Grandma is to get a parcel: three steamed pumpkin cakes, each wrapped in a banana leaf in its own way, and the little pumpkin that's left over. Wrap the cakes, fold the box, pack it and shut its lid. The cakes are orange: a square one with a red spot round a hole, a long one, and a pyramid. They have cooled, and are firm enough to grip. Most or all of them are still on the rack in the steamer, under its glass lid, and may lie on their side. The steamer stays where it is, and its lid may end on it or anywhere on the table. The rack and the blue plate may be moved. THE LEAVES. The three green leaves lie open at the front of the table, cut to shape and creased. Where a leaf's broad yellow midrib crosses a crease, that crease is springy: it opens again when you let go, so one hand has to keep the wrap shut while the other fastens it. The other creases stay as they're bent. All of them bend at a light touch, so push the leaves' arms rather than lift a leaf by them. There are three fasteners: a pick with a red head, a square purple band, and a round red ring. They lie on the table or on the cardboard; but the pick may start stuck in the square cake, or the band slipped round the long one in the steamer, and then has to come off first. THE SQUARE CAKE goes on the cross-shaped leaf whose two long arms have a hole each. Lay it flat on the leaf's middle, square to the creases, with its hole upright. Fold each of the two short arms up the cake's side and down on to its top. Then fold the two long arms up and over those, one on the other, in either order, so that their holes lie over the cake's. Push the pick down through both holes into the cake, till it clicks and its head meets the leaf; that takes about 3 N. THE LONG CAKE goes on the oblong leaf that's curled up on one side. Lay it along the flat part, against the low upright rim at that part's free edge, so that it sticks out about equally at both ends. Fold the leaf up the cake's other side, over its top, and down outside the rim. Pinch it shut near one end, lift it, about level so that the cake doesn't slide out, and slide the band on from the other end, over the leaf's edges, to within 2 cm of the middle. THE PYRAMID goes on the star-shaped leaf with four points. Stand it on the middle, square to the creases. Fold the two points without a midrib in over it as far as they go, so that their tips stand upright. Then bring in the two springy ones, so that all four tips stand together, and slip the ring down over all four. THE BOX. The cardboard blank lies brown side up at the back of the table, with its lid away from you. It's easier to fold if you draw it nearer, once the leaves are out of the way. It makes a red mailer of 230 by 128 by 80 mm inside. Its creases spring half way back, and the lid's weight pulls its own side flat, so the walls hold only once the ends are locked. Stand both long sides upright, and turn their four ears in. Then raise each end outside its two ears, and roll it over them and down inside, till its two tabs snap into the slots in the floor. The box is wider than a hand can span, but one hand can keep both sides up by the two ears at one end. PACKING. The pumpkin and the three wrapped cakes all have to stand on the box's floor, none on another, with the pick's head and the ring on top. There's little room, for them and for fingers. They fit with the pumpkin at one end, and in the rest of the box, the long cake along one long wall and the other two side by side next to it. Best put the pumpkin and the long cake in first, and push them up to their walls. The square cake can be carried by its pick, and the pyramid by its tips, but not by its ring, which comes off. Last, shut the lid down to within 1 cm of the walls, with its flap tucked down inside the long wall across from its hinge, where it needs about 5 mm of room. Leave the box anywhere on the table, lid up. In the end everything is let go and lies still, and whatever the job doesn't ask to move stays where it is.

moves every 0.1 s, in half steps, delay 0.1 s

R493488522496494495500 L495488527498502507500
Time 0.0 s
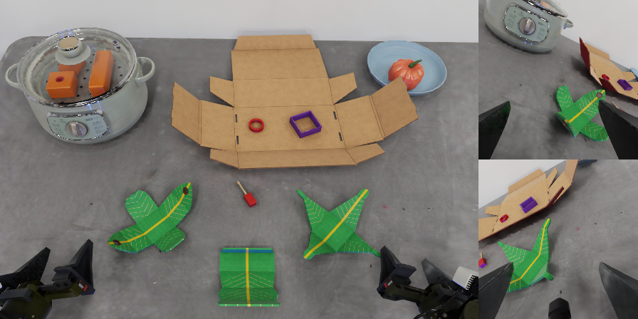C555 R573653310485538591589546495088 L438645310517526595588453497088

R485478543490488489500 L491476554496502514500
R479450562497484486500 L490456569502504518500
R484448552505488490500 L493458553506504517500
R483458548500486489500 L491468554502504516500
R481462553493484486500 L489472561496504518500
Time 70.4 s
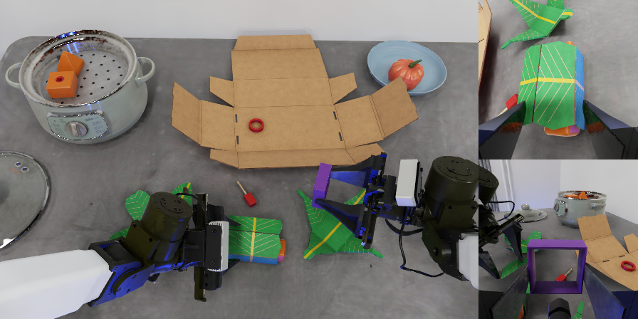C555 R538635332406514532533500595053 L505660318567565536499549413056

L497514497470500500494
L497518492468500500494
L497514492479500501500
L497508492490500501500
L498510494482500502500
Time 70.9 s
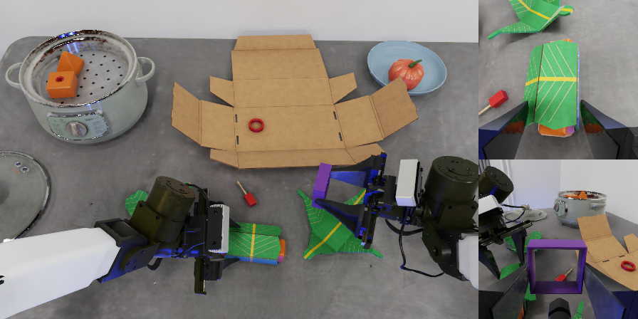C555 R538635332406514532533500595053 L505662318568570524499533406051

L499516496469500502500
L498514494473500501500
L498516488473502501495
L499518490471502502495
L496518489471502502500
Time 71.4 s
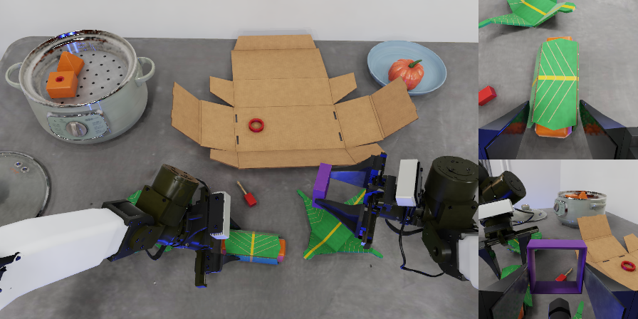C555 R538635332406514532533500595053 L505665319567573511499515401048

L496512489482500502500
L499506490490500501500
L499504492
L499504492
L499506490492502501495
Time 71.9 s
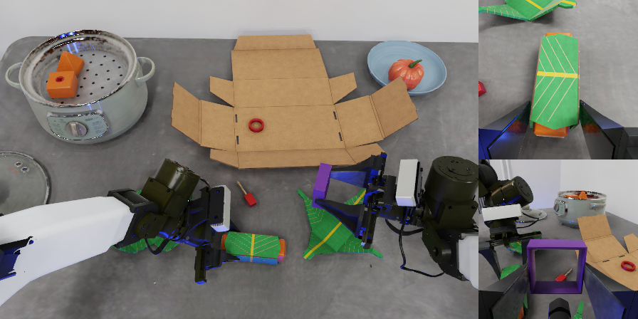C555 R538635332406514532533500595053 L505666318567574504500506400046

L499506490487502500495
L499506490490502501460
L498506488492500501460
L499506490496500501460
L499504490496502501460
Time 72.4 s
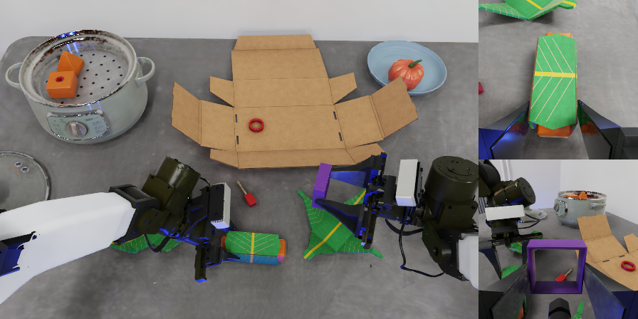C555 R538635332406514532533500595053 L505666318567574502500503400043

L499504490496502501460
L499502490
L499500492
L499500492
L499500492
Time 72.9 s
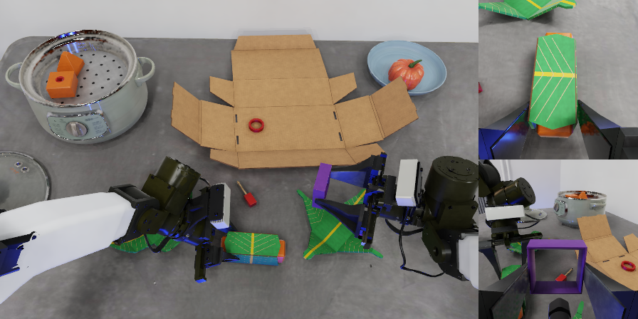C555 R538635332406514532533500595053 L505666318567574501500502400043

L500500494
L500500494
L500502494
L500502494
L500500494
L500500494
L500500494
L500502494
L500500494
L500500494
L500500494
L500500494
L501500496
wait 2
L499482498
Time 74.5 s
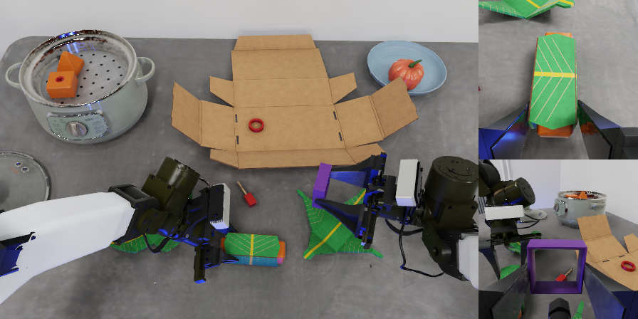C555 R538635332406514532533500595053 L505666318567574500499501400043

L497464499
R483502489501500504490 L490440508501498497490
R467504478503500508490 L485422518504496494490
R464502476503500509490 L483428519504496494490
R465498478505500509490 L482428515502498495490
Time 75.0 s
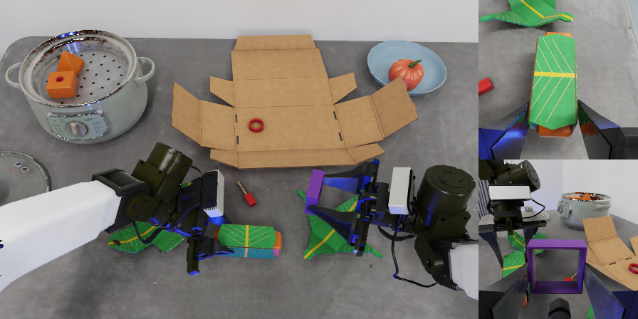C555 R534636329406512532532500595053 L502656318566575501502499400043

R465498478505500509490 L483430512
R466500480503500509490 L486430513502500493490
R479498488502502506490 L494454508502500493490
R484496491502502506490 L496462506502500493490
R483500489 L494460506502502495490
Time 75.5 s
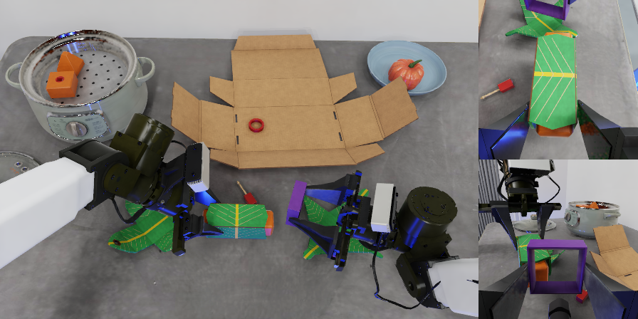C555 R527636324405505531531499595053 L498645321566575502504498400043

R483500489501500504490 L495456510504502494490
R487502492 L498462507504502494490
R489502493501500504490 L499470504504500492490
R492502494 L500470506504500492490
R492500494 L501470508504500494490
